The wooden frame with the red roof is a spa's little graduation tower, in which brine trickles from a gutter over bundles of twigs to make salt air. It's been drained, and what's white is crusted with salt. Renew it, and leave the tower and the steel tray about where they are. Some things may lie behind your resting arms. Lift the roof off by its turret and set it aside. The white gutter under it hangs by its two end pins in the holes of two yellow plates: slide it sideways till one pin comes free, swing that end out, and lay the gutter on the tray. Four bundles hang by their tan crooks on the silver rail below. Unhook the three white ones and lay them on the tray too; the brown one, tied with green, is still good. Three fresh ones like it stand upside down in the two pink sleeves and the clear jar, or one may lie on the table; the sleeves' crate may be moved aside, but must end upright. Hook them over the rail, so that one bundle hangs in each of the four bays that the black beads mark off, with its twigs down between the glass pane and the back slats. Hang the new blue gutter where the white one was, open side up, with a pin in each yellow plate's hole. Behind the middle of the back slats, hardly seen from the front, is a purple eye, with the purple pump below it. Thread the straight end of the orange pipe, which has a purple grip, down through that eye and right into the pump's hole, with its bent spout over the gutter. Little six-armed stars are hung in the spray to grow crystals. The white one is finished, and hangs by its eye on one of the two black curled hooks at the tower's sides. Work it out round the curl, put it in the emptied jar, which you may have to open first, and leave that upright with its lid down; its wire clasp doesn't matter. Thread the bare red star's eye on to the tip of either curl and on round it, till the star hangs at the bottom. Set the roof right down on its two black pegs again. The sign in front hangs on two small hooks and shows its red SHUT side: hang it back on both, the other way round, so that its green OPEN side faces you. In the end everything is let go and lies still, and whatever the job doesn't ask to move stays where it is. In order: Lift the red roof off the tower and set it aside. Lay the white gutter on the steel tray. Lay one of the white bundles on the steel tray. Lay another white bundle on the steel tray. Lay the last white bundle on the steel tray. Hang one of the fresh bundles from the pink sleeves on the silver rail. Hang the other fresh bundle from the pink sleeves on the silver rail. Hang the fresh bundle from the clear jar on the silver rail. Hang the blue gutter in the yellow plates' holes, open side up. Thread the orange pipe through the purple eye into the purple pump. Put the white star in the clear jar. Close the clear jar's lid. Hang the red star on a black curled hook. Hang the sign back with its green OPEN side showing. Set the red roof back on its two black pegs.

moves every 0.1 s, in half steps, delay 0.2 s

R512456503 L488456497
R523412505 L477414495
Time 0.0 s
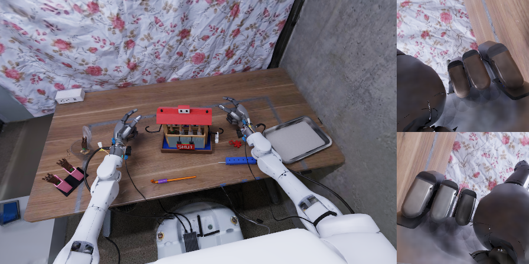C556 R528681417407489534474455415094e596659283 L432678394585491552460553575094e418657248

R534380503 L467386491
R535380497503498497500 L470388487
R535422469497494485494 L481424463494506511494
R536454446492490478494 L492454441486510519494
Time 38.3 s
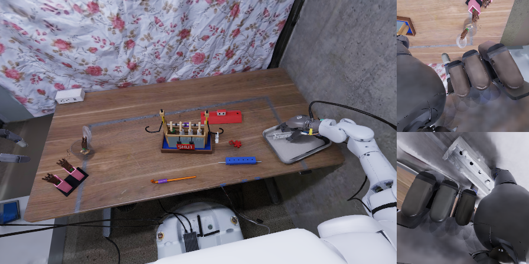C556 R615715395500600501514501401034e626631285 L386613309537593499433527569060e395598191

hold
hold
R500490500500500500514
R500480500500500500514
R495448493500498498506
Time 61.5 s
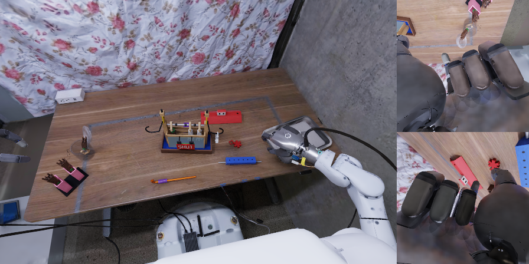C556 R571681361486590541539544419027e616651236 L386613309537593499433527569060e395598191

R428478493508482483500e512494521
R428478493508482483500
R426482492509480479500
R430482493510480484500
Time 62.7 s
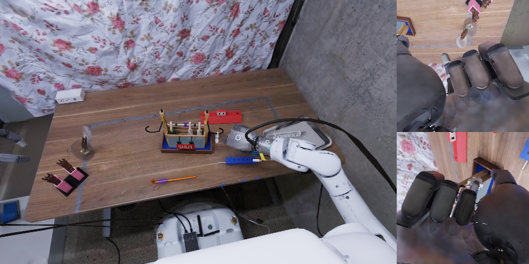C556 R532674358504584554580530448027e619649260 L386613309537593499433527569060e395598191

R423484504508480483500
R427486509508480483500
R424490512510480482500
R426490513510482482500
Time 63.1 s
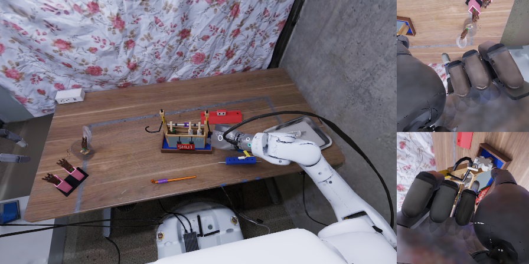C556 R519672359507581559589521460027e615649276 L386613309537593499433527569060e395598191

R423492514510482484500
R422494520510480484500
R426496521508482483500e441484583
R450494514504488489500
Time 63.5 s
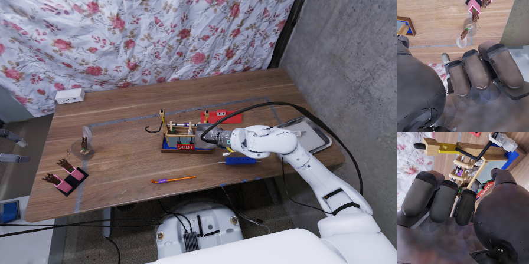C556 R505672362510576565595511472027e606648292 L386613309537593499433527569060e395598191

R462498516504492493500
R467504520504492493500
R467506520504492493500
R472504516503494495500
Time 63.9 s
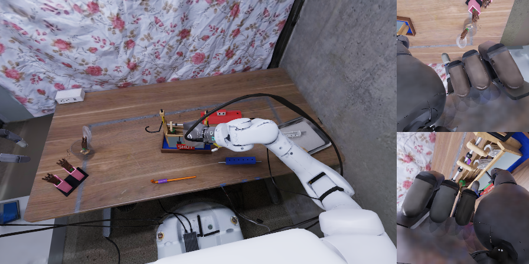C556 R497673366511573567598505479027e598646302 L386613309537593499433527569060e395598191

R477502511503496497500
R482502508501496496500
R482502506
R484500509500496498500
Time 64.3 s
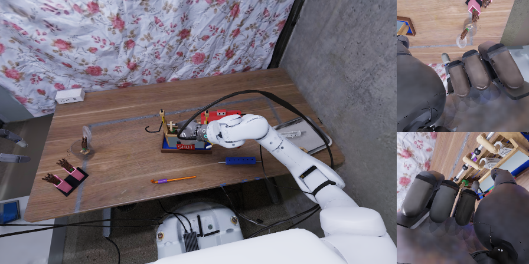C556 R493674368511571569598502482027e593645306 L386613309537593499433527569060e395598191

R486502509503496497500
R486502509
R487500503
R494498501
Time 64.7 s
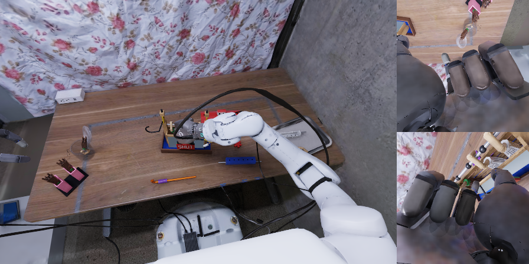C556 R490674370512570570599500484027e591645308 L386613309537593499433527569060e395598191

hold
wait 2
R499512512
R501522523500498500500
R506526522
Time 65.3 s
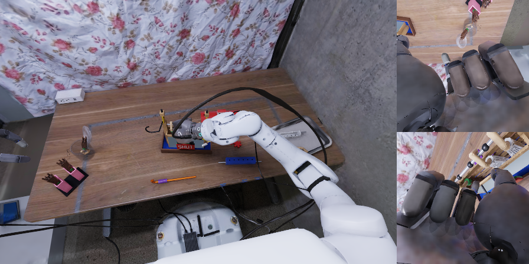C556 R489675371511570570599500484027e590645309 L386613309537593499433527569060e395598191

R505516513
R504512511
R501512513
R503512513
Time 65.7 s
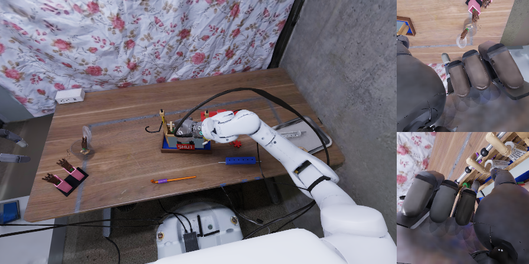C556 R490678375510571570599500485027e590644309 L386613309537593499433527569060e395598191

R502512511
R502512511
R502512511
R502510511500498500500
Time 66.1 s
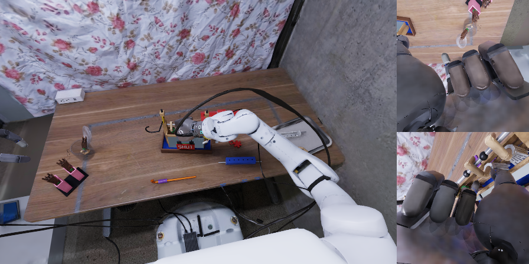C556 R490681377510570570599500485027e590644309 L386613309537593499433527569060e395598191

R503504507
R503500503
hold
hold
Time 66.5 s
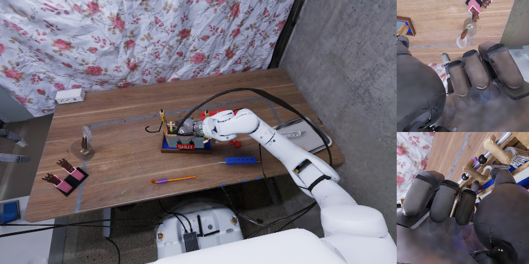C556 R490682378510570570599500486027e591644309 L386613309537593499433527569060e395598191

hold
R500500500500500500474
R500500500500500500474
hold
hold
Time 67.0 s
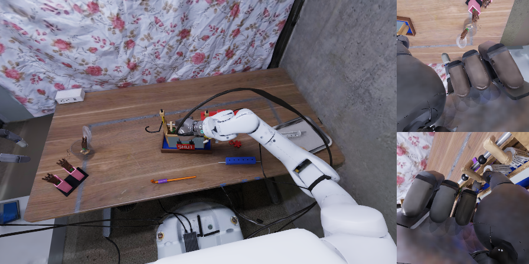C556 R490682378510571570599500486007e591644309 L386613309537593499433527569060e395598191

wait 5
R499486496502502498496
R499472494
R494466480518500500496
R496466472531500500496
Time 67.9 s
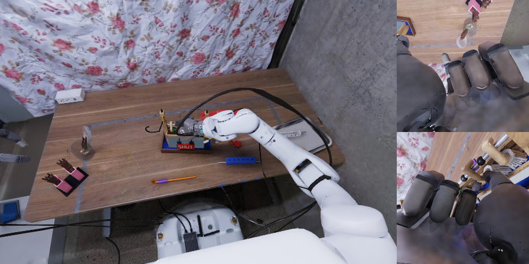C556 R491680377511570570599499485007e591644308 L386613309537593499433527569060e395598191

R495460458524498501496
R495444458518498500496
R496422472512498501496
R497412477
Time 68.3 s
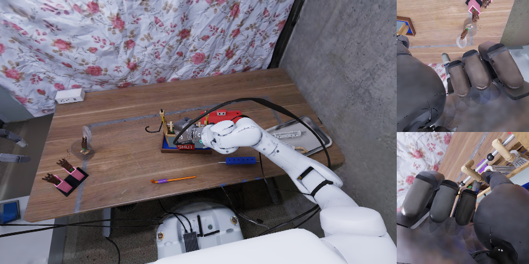C556 R491671373512556582599501485007e593646306 L386613309537593499433527569060e395598191

R505424468497502503496
R510444453491502504496
R509468459491500504496
R532482476499504506496e545486489
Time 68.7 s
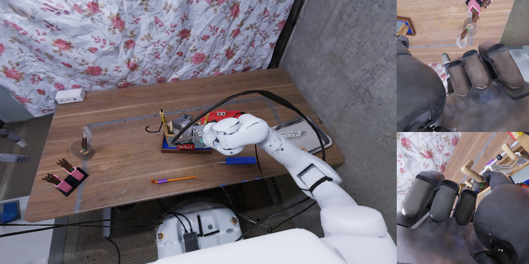C556 R491659363511560579599501486007e594644308 L386613309537593499433527569060e395598191

R556496475501506506496e575488467
R569506466501506504496
R547508473
R548508476499506506496
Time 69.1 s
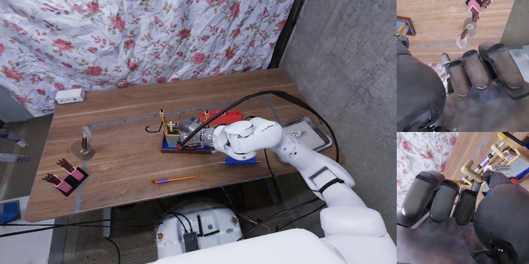C556 R500656358511560579598505483007e602642303 L386613309537593499433527569060e395598191

R559508474498506510496
R574510471500508508496e590476415
R553510481499508504496e562478440
R555512483499508504496
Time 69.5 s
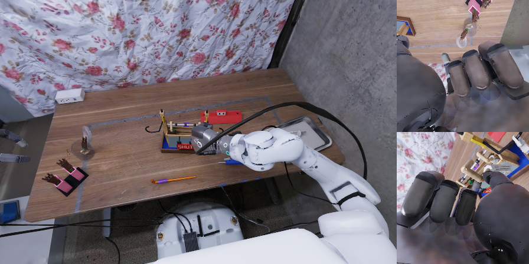C556 R510657353510561578597511480007e614641292 L386613309537593499433527569060e395598191

R563510483500508510496
R580516480498510510496
R559516484497508505496
R560516488498510508496
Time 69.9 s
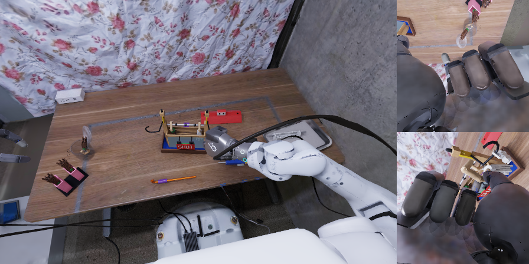C556 R521658350509562578596516476007e625637275 L386613309537593499433527569060e395598191

R566512488499510512496
R581520485495514513496
R560516488496512507496
R560516495496512507496
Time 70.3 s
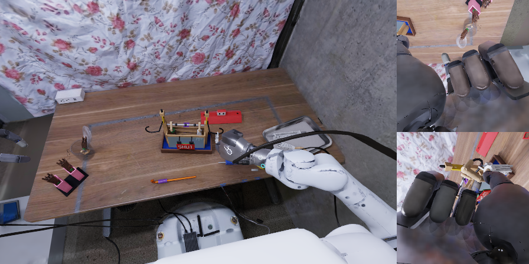C556 R533660349509562578592524470007e629638255 L386613309537593499433527569060e395598191

R564514495497510514496
R582518497497514516496
R564518499498512510496
R561518501498512510496
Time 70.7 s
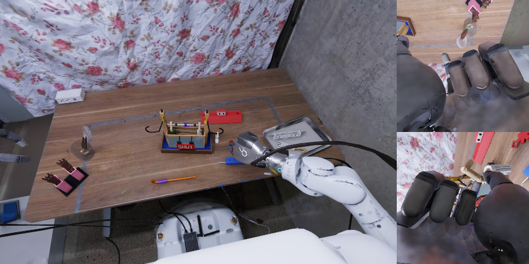C556 R544662348508564577588531464007e627639237 L386613309537593499433527569060e395598191

R567516504497514514496
R584520508497518516496
R560514507498512510496
R559516509497512512496
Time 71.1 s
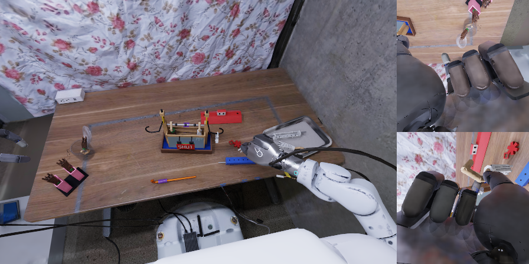C556 R556665349508565575582539457007e623639225 L386613309537593499433527569060e395598191

R565514512499514516496
R583522516499518516496
R557516510498512510496
R557516512497512512496
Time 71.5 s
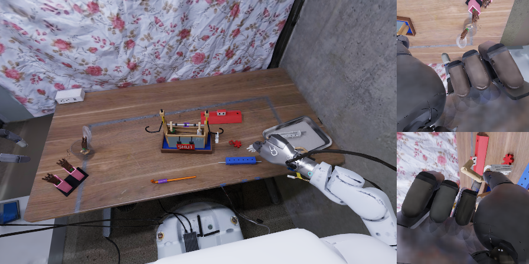C556 R568667351508566574574546451007e620639219 L386613309537593499433527569060e395598191

R564514518499514516496
R580520526498518518496
R555512518499512512496
R553512520499514512496
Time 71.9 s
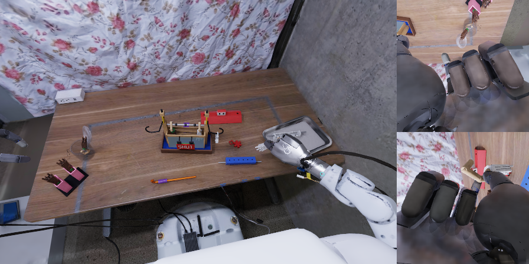C556 R579670354507569572564552444007e618640217 L386613309537593499433527569060e395598191

R560512525500516518496
R573516532500518520496
R553512522499512512496e504504511
R550510523501512513496e503504513
